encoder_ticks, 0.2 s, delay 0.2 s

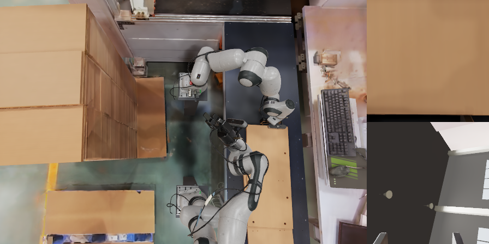R joints 87 -23 -21 -141 119 91 -29, 0 71 677, -65 54 53, -49 23 -84, 64. L joints -18 39 -10 -112 -16 154 80, 547 134 3, -2 -24 -97, -100 4 1, 84. Camera -114 -91 1513, 0 15 -99, 100 2 0
3043,1789,1806,445,3401,3083,1720,64,1846,2488,1938,771,1869,3805,2962,84

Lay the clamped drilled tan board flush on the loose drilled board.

3061,1715,1871,434,3414,3184,1742,60,1806,2534,1946,827,1875,3811,2921,84
